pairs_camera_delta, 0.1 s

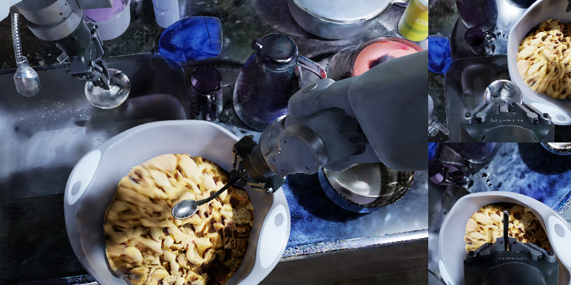R 35 62 811, -32 29 90, 63 77 -3, 8. L -184 -102 823, 15 38 91, 3 92 -39, 13. Camera 1168, 0 -40 -92

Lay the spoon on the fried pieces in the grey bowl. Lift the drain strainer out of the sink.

R: position x=-27 y=+14 z=+22 rotation rx=-0.2 ry=-1.6 rz=-0.9 grip=-8 | L: position x=+0 y=-2 z=+0 rotation rx=+0.2 ry=-0.1 rz=+0.1 grip=-13
